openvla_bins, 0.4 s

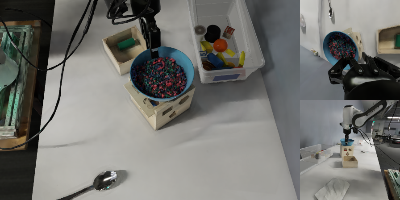R 7 -141 803, 13 77 63, -27 -58 77, 42. Camera 842, 0 -45 -89

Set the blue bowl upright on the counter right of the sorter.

129 128 128 128 129 127 5
